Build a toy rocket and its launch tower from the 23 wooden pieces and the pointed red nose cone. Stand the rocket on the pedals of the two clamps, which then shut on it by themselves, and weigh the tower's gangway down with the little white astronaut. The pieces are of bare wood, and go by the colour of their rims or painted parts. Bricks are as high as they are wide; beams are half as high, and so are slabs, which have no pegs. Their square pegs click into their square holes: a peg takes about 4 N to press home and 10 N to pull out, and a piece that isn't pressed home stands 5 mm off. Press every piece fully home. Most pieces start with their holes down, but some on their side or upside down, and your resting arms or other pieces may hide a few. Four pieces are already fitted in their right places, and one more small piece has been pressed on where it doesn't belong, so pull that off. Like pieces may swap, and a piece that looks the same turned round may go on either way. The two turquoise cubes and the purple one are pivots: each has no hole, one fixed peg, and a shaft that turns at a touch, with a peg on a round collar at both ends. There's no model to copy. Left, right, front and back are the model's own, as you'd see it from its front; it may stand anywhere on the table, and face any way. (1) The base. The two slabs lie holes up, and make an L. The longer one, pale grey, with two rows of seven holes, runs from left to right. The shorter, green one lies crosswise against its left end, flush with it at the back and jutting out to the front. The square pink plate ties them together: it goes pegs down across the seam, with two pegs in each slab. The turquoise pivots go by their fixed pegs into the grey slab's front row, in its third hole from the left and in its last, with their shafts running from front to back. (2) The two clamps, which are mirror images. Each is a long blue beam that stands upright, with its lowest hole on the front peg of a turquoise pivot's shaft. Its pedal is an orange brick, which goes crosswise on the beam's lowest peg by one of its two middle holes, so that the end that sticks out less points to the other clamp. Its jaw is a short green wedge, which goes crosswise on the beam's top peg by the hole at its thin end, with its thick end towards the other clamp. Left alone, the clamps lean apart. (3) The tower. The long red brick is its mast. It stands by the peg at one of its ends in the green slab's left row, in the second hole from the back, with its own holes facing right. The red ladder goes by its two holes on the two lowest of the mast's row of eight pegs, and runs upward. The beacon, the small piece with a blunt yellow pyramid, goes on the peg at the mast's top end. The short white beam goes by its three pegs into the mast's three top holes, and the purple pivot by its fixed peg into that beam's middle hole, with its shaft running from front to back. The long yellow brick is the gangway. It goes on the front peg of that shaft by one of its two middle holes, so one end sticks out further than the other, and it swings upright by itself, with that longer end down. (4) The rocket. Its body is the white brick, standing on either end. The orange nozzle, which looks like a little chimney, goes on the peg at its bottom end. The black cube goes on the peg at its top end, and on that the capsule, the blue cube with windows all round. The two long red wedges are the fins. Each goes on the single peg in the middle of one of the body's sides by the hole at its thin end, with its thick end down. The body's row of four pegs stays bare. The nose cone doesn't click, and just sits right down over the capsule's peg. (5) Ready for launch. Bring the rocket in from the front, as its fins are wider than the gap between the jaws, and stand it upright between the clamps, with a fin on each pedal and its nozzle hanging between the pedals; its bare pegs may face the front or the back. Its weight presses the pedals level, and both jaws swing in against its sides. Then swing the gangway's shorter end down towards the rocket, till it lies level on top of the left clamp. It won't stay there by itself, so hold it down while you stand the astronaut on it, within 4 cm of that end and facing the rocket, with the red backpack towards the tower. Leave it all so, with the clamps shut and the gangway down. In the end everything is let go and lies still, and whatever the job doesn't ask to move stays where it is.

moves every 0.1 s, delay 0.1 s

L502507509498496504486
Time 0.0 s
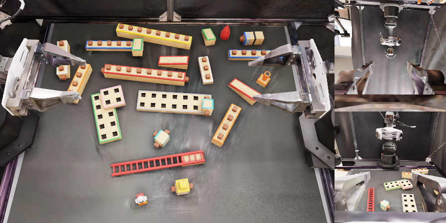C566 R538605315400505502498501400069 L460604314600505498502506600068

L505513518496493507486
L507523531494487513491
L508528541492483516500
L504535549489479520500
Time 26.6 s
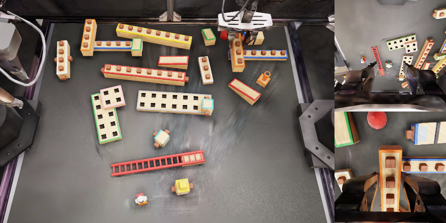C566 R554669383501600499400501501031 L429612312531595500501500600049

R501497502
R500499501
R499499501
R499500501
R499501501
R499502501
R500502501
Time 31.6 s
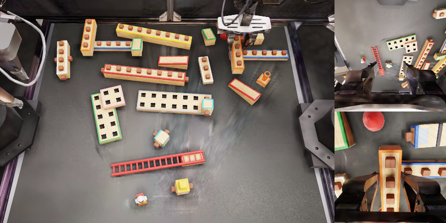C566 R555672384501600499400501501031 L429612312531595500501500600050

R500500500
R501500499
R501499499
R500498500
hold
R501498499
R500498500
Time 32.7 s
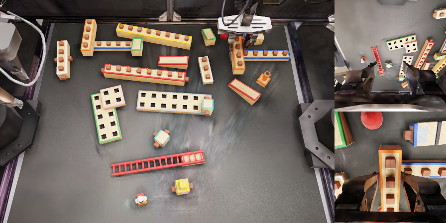C566 R555672383502600498400502501031 L429612312531595500501500600050

R499498502
R498498502
R498498502
R498498502
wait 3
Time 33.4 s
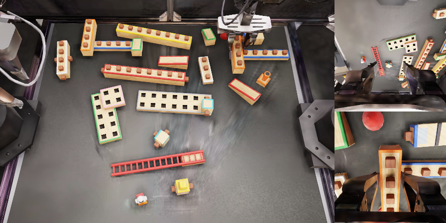C566 R555672383502600498400502501031 L429612312531595500501500600050

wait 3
R500500499501500500524
R501500500501500500524
R500500499500500500520
hold
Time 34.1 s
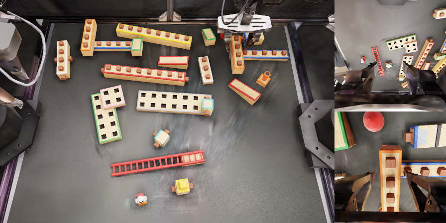C566 R555672384502600499400502501052 L429612312531595500501500600050

R501500498
R500500498
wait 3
R500487498
R500475499
R486465489500492500500
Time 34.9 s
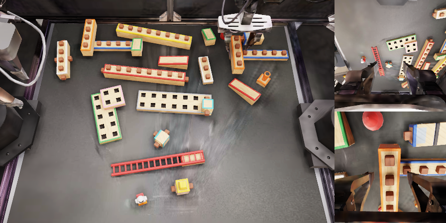C566 R555670383502600498400502501054 L429612312531595500501500600050

R472459482501484501500
R455465464500472501500
R445471452500465500500
R445484443500461500500
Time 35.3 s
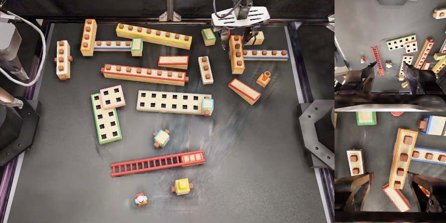C566 R546659375503600498402503480054 L429612312531595500501500600050

R447494438500460500500
R453501436500461500500
R457506433499461498500
R463509429499461498500
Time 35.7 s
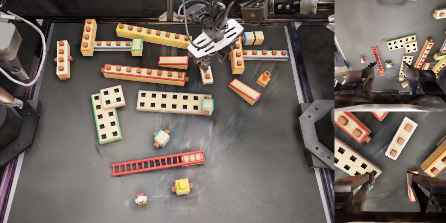C566 R529656353503600499423502436054 L429612312531595500501500600050

R468510426499462498500
R473510424499462498500
R478510423499462498500
R484516426499464498500
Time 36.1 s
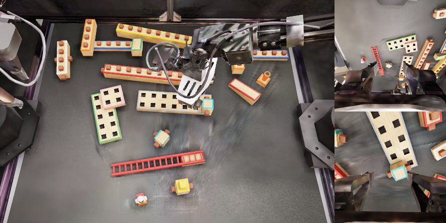C566 R519658328506600500461502408054 L429612312531595500501500600050

R489521430499467498500
R493523441500472499500
R496522450500477499500
R498520462500482499500
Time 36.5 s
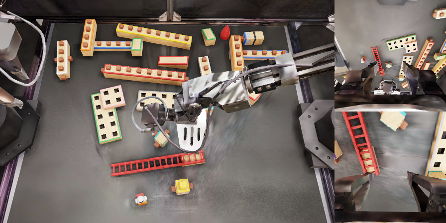C566 R516664305507600501498501400054 L429612312531595500501500600050

R499517470500486499500
R499511482500492499500
R498507492500496500500
R498505497
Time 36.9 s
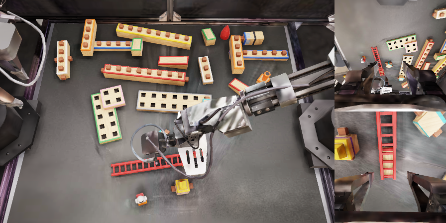C566 R516668296508600502512501401054 L429612312531595500501500600050

R498504499
R498504498
R498504499
R499503498
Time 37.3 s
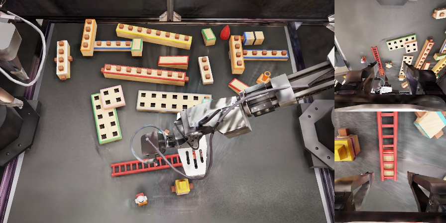C566 R516668296508600502513501401054 L429612312531595500501500600050

R499502499
R498500499
R498500498
R500500499
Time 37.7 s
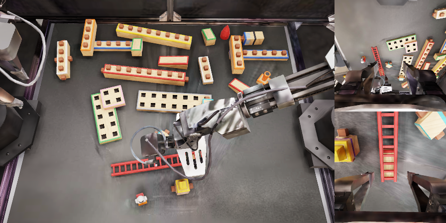C566 R516669296508600502513501401054 L429612312531595500501500600050

hold
hold
hold
R501502500499501499490
R502505499499501499490
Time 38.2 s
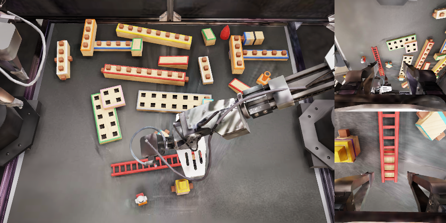C566 R516669296508600502513501401052 L429612312531595500501500600050

R501505500499501499494
R502507501
R502508502
R503510502
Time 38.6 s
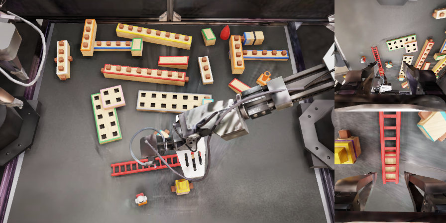C566 R515670295508600501513500401044 L429612312531595500501500600050

R504512502
R505513502
R506513503
R506512503
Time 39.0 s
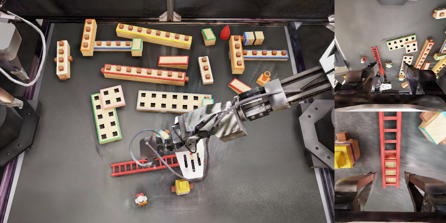C566 R515672295507600501513500401044 L429612312531595500501500600050

R506512502
R505512502
R506512502
R506513503
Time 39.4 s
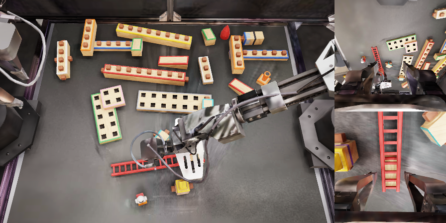C566 R515675295507600501513500401044 L429612312531595500501500600050

R506512503
R506509502
R506507503
R505505502
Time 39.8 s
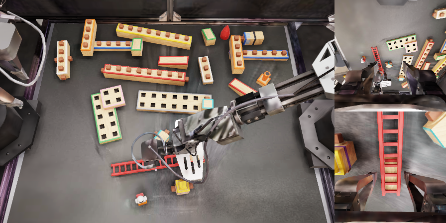C566 R515677295507600501513500401044 L429612312531595500501500600050

R506505503
R505503501
R502502502
hold
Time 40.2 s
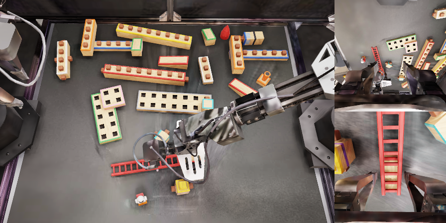C566 R517678295508600501513500401044 L429612312531595500501500600050

hold
hold
R500500501501500500460
R500500501501500500460
R500500501501500500470
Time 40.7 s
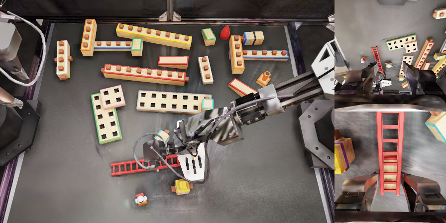C566 R517679295509600501513500401031 L429612312531595500501500600050

R500500500500500501470
R500500500500500500470
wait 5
R498489503
R496477505
R489462516500503502490
R480451526500504504490
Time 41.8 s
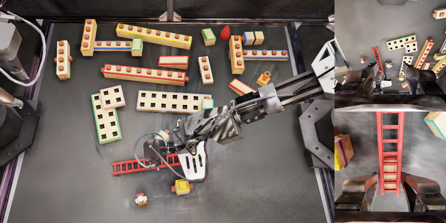C566 R518677296512599502513500401031 L429612312531595500501500600050

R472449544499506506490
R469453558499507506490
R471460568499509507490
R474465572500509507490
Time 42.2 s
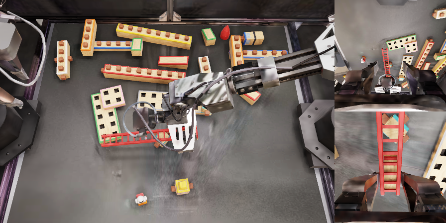C566 R511664312510600500506500400031 L429612312531595500501500600050

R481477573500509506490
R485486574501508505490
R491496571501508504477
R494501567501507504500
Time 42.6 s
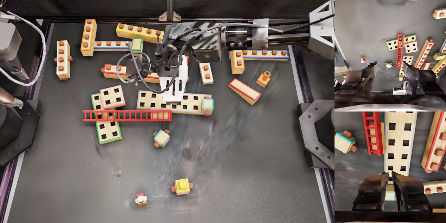C566 R506658338504600499495500400002 L429612312531595500501500600050

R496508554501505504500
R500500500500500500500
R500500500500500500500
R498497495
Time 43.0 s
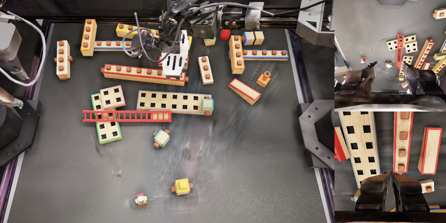C566 R507661352504600500489500401000 L429612312531595500501500600050

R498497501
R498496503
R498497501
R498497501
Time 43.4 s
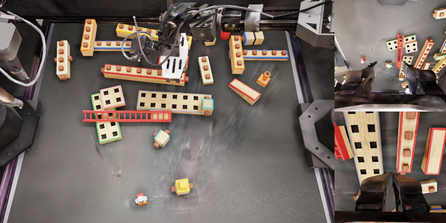C566 R506662351504600499490500400000 L429612312531595500501500600050

R498497501
R498497500
R490492493506498499540
R482488486511497497540
R469489469520495496540
R460493454526493496522
R455501446529492500509
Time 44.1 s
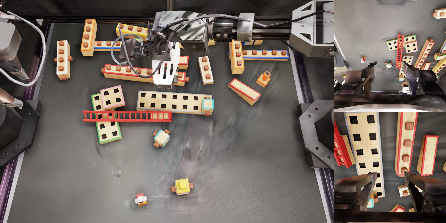C566 R500658348507598516492516402048 L429612312531595500501500600050

R455506443529493503500
R463512452524494506500
R470515459520495507500
R478514471515496506500
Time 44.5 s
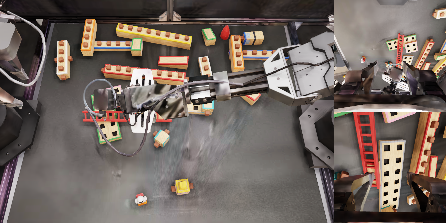C566 R486661329502589546499546411053 L429612312531595500501500600050

R483512478511497506500
R490505487506498504500
R494501493503499503500
R496498497
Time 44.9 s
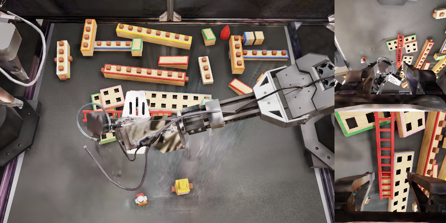C566 R481666323497583555499555417053 L429612312531595500501500600050

R497498497
R497498497
R497498497
R498499496
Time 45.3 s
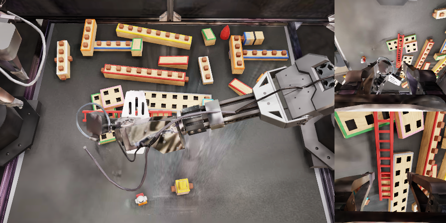C566 R481665324496583556498556417053 L429612312531595500501500600050

R499499497
R500500498
hold
hold
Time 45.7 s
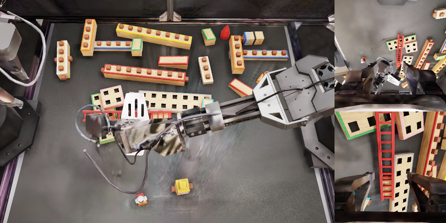C566 R480665323495583556498556417053 L429612312531595500501500600050

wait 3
R501502500
R502505501500501499500
R502507502
R504510503
R503510504
R502510507
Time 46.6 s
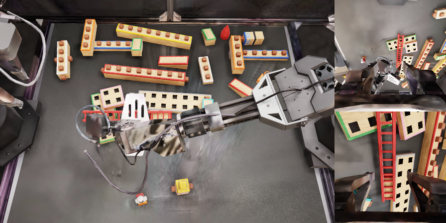C566 R480666323495583556498556417053 L429612312531595500501500600050

R502510508
R503510509
R503510509
R503510512
